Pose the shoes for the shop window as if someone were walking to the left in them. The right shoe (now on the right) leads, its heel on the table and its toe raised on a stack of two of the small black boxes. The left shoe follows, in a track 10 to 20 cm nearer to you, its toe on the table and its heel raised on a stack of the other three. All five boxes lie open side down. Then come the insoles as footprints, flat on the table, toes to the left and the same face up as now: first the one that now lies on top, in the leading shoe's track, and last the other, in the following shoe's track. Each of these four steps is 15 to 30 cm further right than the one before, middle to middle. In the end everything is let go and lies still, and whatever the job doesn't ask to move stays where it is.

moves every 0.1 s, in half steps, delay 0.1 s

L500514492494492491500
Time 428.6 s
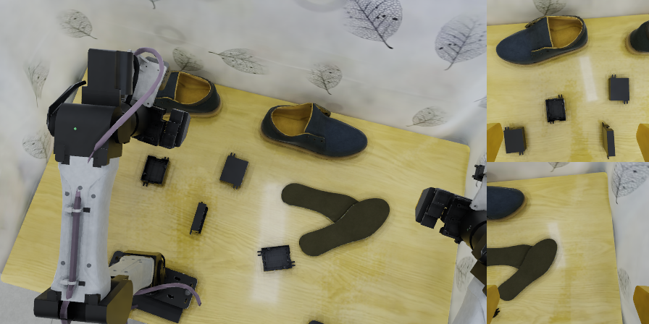C573 R590686289515587546594501467094 L459688333514588544595501468094

L502526485487482483500
L506538476481472474500
L505536472480466470500
L506534469479462468500
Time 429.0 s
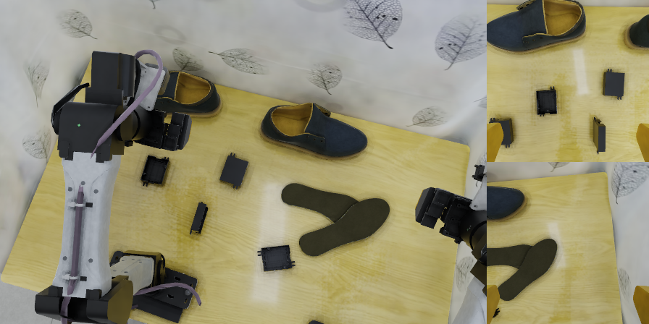C573 R590686289515587546594501467094 L459694330517591537597492476094

L508534469479462466500
L508536469477460467500
L508536469477460467500
L511536470475458467500
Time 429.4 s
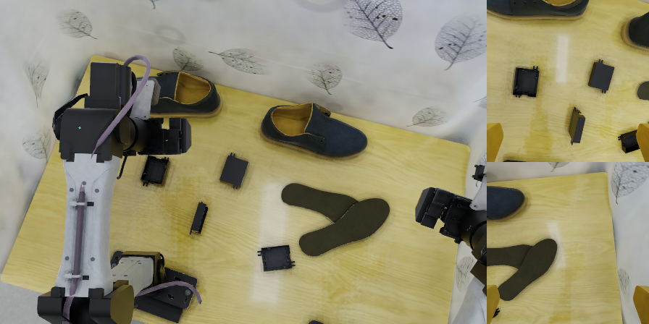C573 R590686289515587546594501467094 L459702325523593528597477498094

L511534470475458469500
L511534472475458469500
L509534473474458472500
L509534473474460472500
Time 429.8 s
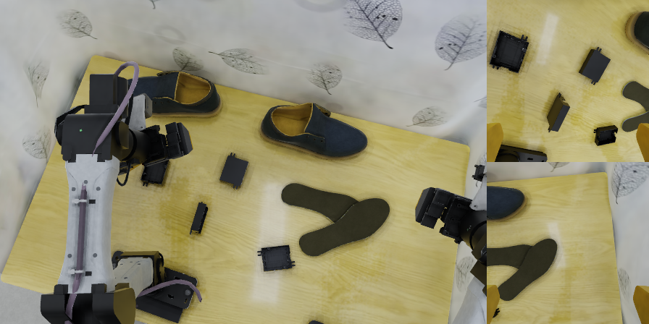C573 R590686289515587546594501467094 L460710320530594519592466522094

L509536473473460474500
L511536472471460477500
L512536474471458477500
L510536475471458477500
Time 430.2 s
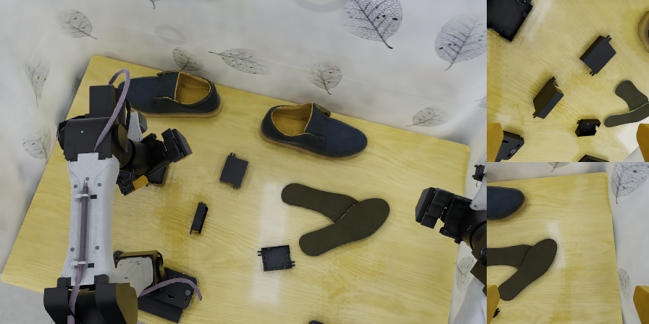C573 R590686289515587546594501467094 L461718315537593509581463546094

L510538475470458479500
L510538475468460480500
L510538477466460482500
L510540477464460483500
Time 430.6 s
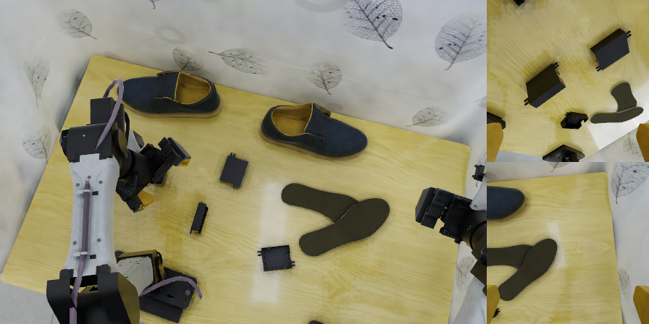C573 R590686289515587546594501467094 L461725310543590500567467567094

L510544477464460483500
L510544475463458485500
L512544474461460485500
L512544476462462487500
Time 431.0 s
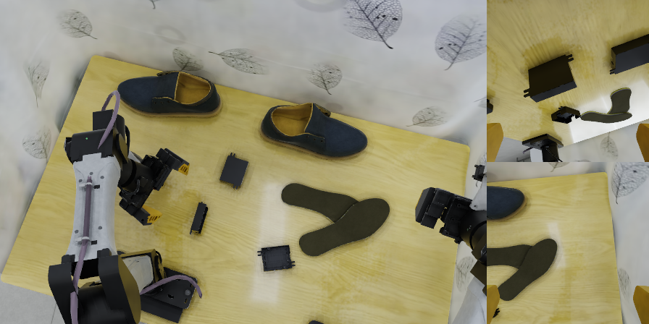C573 R590686289515587546594501467094 L462734305550586492551479583094

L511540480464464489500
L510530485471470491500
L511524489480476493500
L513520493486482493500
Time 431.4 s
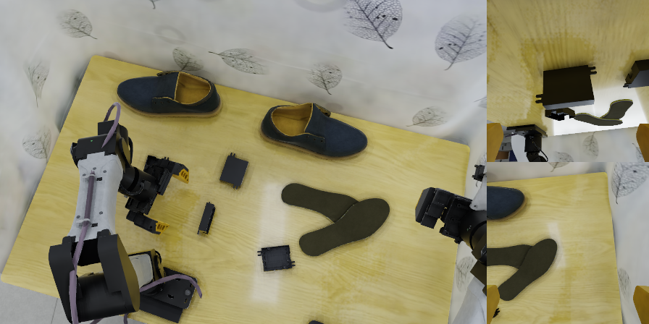C573 R590686289515587546594501467094 L464741301554583485537492592094

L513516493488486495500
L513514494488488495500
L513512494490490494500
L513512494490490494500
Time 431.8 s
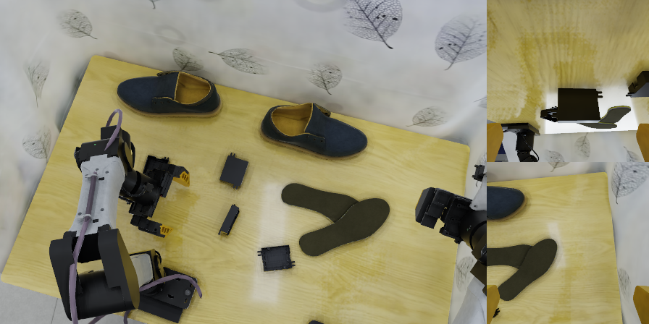C573 R590686289515587546594501467094 L465744300556582484531497595094

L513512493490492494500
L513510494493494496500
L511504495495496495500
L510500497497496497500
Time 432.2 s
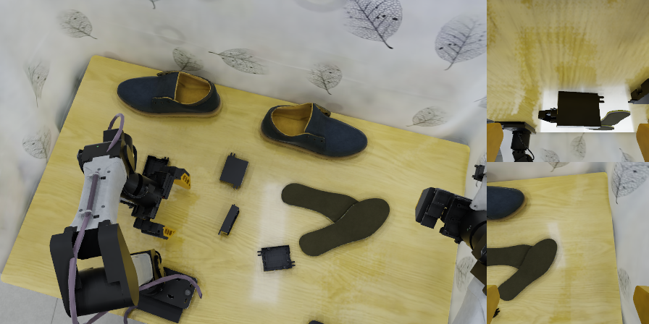C573 R590686289515587546594501467094 L465746299557581483528500596094

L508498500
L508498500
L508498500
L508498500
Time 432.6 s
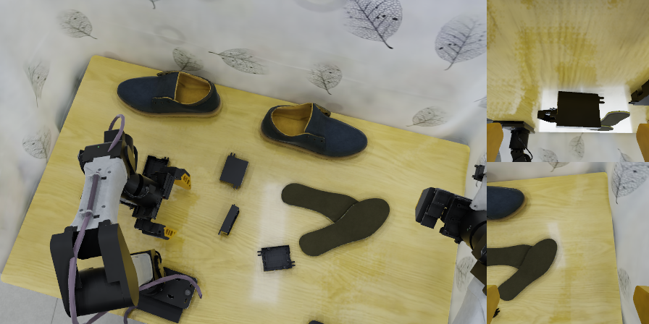C573 R590686289515587546594501467094 L466746299557580483527501596094

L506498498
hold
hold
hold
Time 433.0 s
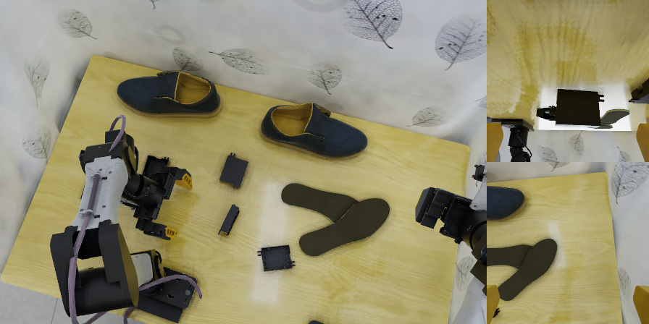C573 R590686289515587546594501467094 L466746299558580483527501596094

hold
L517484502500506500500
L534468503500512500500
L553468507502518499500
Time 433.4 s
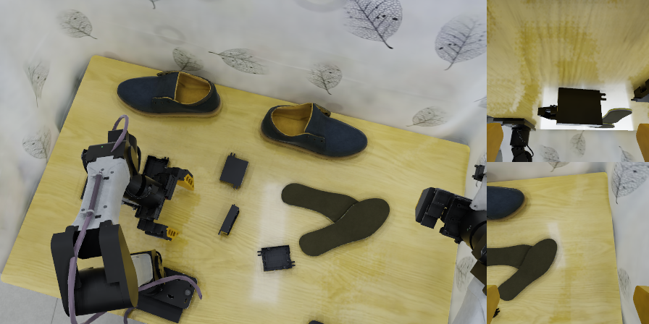C573 R590686289515587546594501467094 L468746298558579481529502596094

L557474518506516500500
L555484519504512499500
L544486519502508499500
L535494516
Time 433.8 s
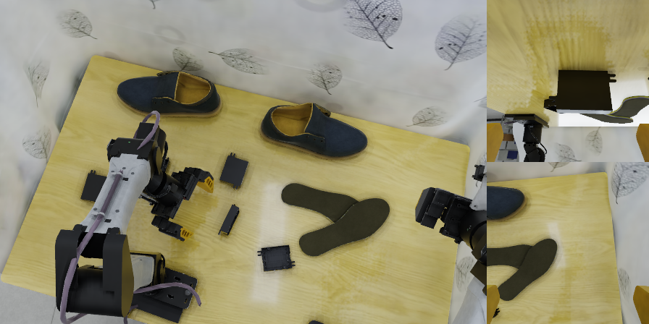C573 R590686289515587546594501467094 L477744297555579474541501591094

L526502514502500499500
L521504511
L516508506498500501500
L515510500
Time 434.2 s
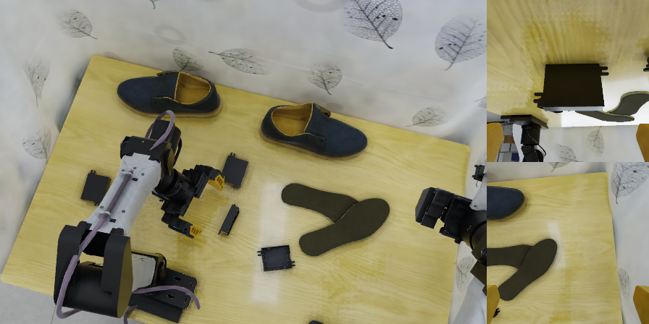C573 R590686289515587546594501467094 L482744299555580475543499590094

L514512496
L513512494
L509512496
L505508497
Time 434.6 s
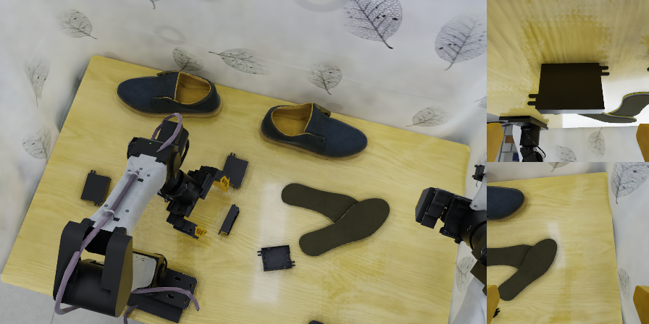C573 R590686289515587546594501467094 L484746298555580474544499590094

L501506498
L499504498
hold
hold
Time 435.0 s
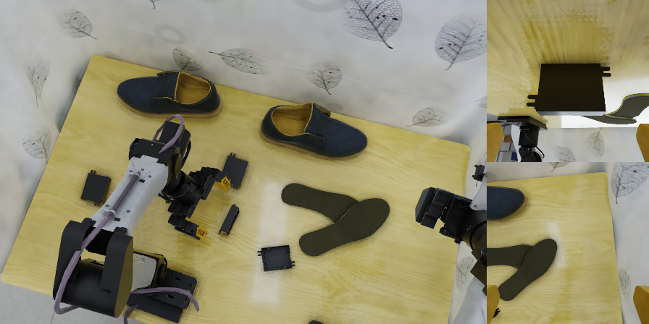C573 R590686289515587546594501467094 L485746298555579474543500590094

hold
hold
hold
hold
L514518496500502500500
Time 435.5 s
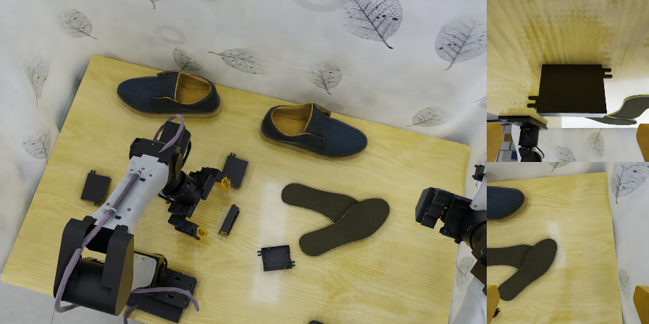C573 R590686289515587546594501467094 L485746298555579473543501590094

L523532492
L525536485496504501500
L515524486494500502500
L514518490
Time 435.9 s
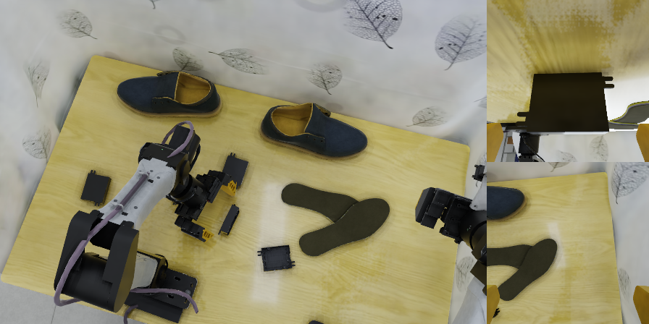C573 R590686289515587546594501467094 L488751297554580473545500589094

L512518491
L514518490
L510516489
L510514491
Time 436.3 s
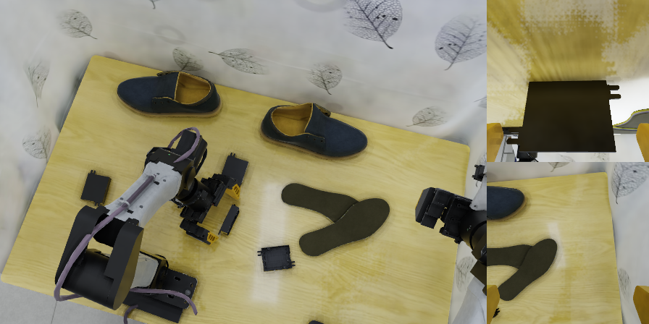C573 R590686289515587546594501467094 L490754296554580473545500589094

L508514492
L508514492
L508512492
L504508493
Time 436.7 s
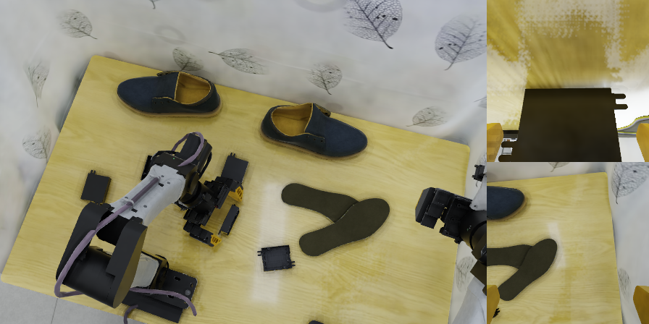C573 R590686289515587546594501467094 L492757295554580473545500589094

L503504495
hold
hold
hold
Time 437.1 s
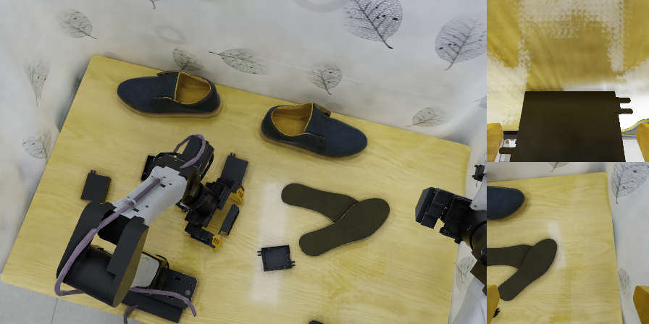C573 R590686289515587546594501467094 L492757295554579472544501590094

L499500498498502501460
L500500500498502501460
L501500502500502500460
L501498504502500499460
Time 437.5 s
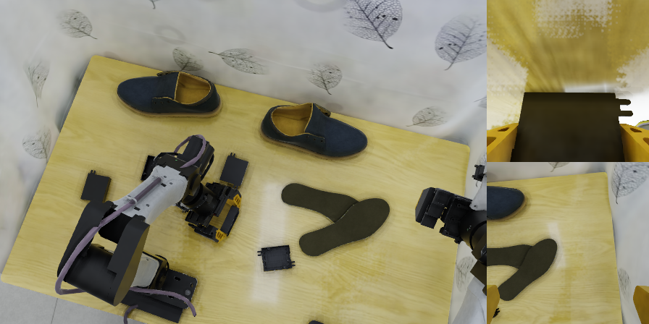C573 R590686289515587546594501467094 L492758294554579471544502590064

L501498504502500501460
L499498502502500501460
L503482510512502497490
L507468519521500492490
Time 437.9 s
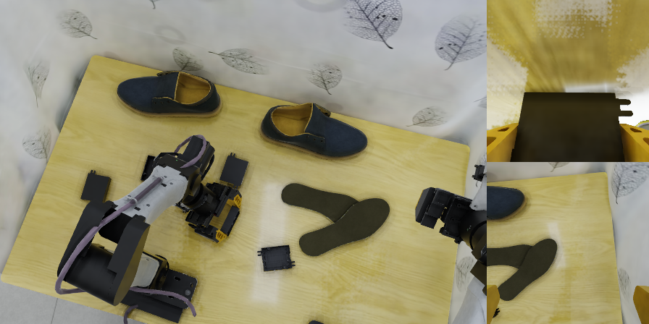C573 R590686289515587546594501467094 L492758294554579471545502589064

L509452520530504494490
L510448516531508500490
L510462514537510507490
L512472522544512511490
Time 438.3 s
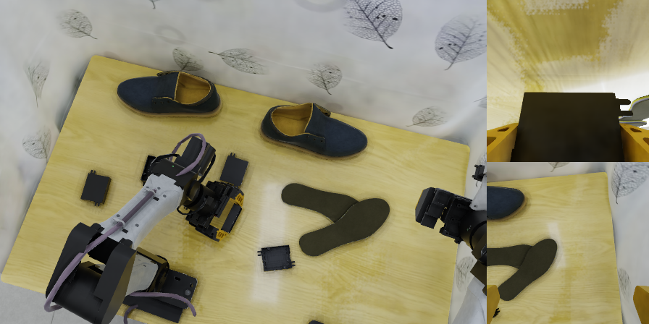C573 R590686289515587546594501467094 L494752295555581479548489587064

L510484524546512517490
L507492525546510519490
L505496526547510521490
L503498526549510520490
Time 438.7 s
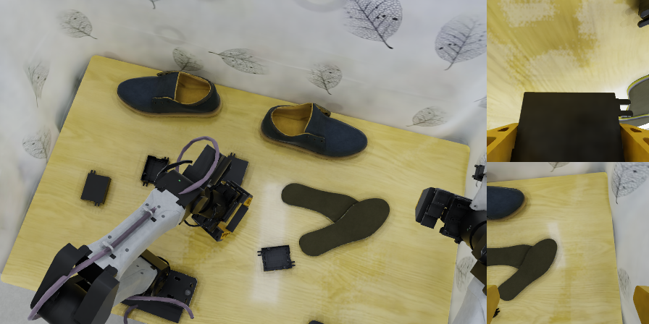C573 R590686289515587546594501467094 L497750296549587493558474577064

L500502525547510523490
L495506522546508525490
L493510520546508527490
L492508523547508529490
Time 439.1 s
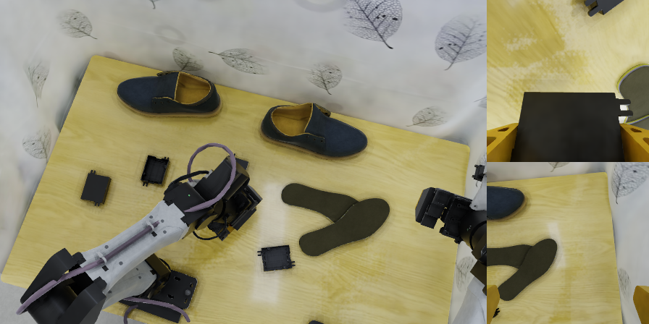C573 R590686289515587546594501467094 L500749298542591508569463562064

L493506527547508529490
L493506529549508528490
L493508529549510530490
L491510527548510535490
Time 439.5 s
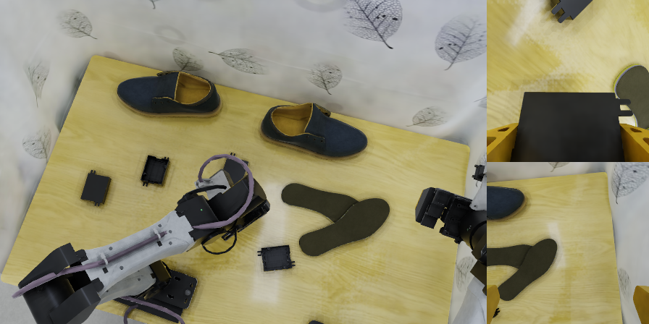C573 R590686289515587546594501467094 L502750299533591525578459547064

L489510528549510537490
L492506531549512537490
L494500533548512535490
L497498534548512535490
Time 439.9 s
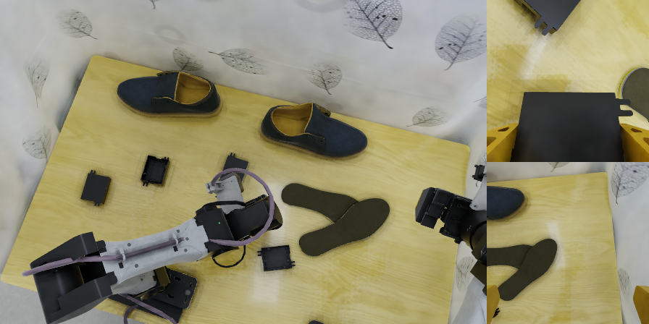C573 R590686289515587546594501467094 L503752300521589541588464532064

L500494533550512534490
L505490534550514534490
L507488535550512534490
L511484534548512535490
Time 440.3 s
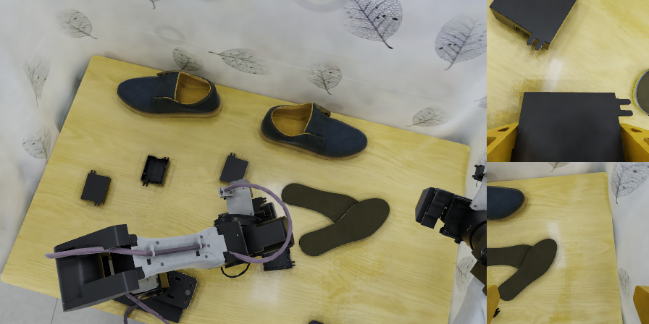C573 R590686289515587546594501467094 L503756301510583555596477517064

L517486535548512535490
L521488534548512533490
L516494531540508525490
L511494526531506517490
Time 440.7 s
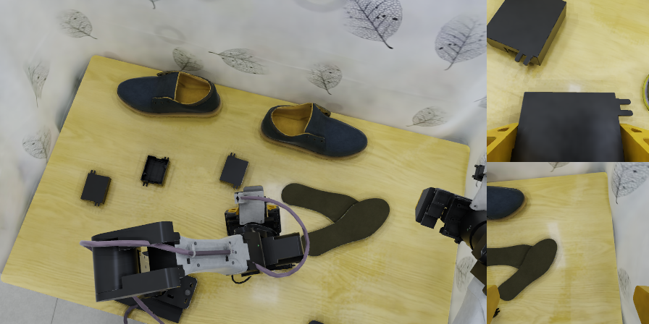C573 R590686289515587546594501467094 L505759304500573569600494506064

L510492522525504508490
L509494518520502505490
L506498515516502506490
L502502514515502509490
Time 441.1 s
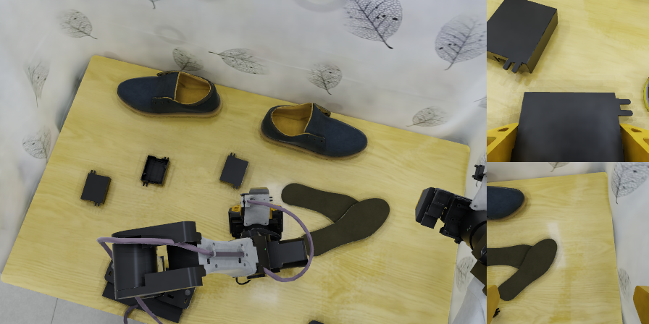C573 R590686289515587546594501467094 L506761305499567574600498504064

L503504512512502507490
L503506510510502508490
L500504506507500504490
L500504506
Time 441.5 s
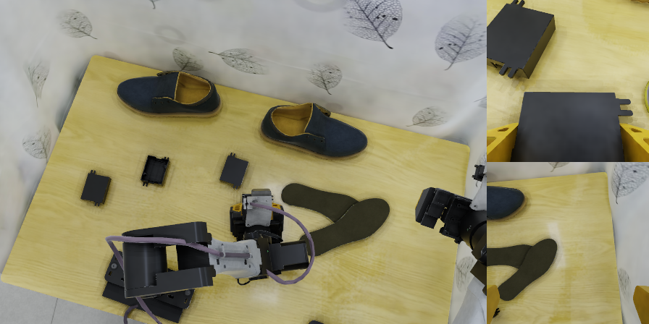C573 R590686289515587546594501467094 L506761306498563578600501502064

L499502504
L499502504
L499502504
L499502504
L501502504
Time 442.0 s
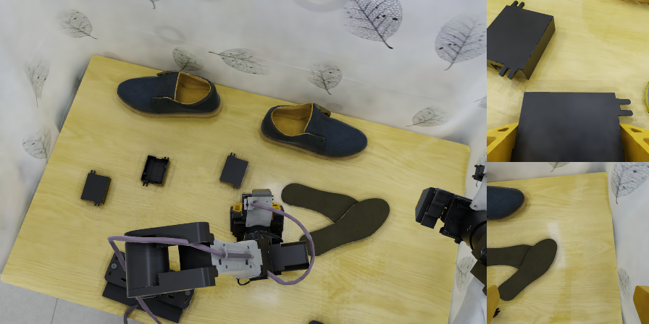C573 R590686289515587546594501467094 L506761306497562579600501502064

hold
hold
hold
hold
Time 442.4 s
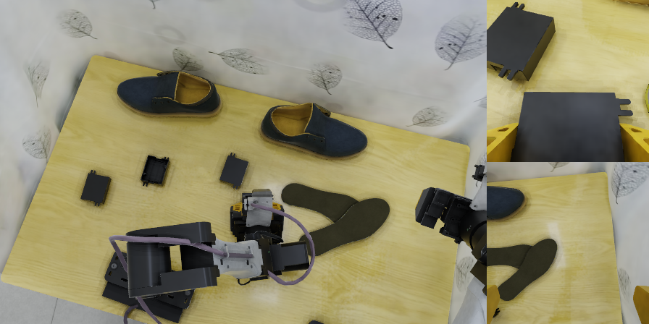C573 R590686289515587546594501467094 L506762307497561579600501503064

L502502499498500501531
L502502499498500501531
L502500499498500501525
hold
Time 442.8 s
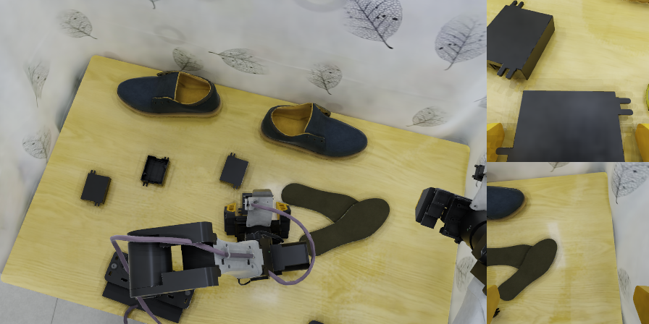C573 R590686289515587546594501467094 L507762307497561579600502503093

hold
hold
L507480502502500491500
L516460504504500482500
L508432508498502486500
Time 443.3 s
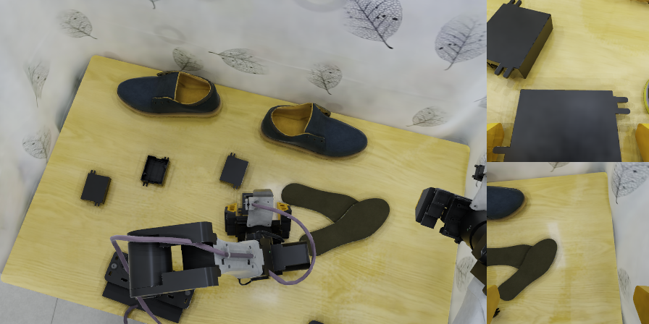C573 R590686289515587546594501467094 L507762306498562578600500502093

L500406515494504491500
L489414528483508498500
L488432534474514503500
L478458535468520511500
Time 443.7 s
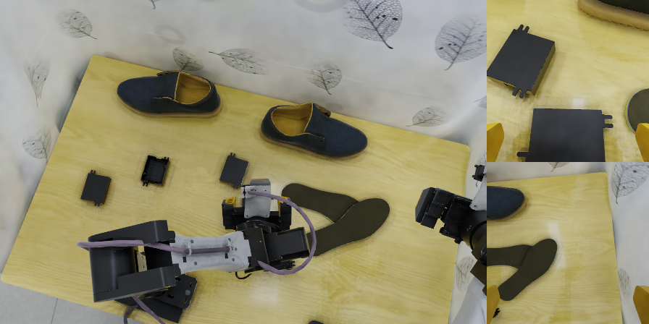C573 R590686289515587546594501467094 L506751309500569573600497502093

L477472529462526512500
L478478526461530510500
L482478527461532508500
L484480527460534506500
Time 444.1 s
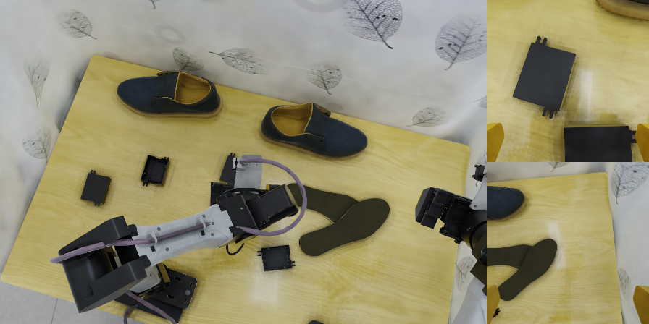C573 R590686289515587546594501467094 L499748315499583555600504496093

L486480526462536504500
L487486528463536500495
L490492525465534501495
L494498518473530501500
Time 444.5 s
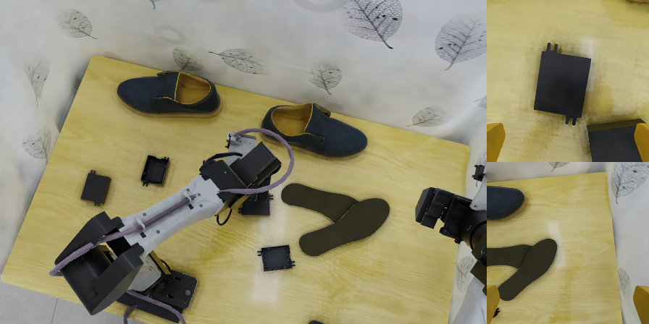C573 R590686289515587546594501467094 L494747320501594535598505483090

L501502512483526498500
L503504512489518497500
L501506512493512498500
L499506513496510499500
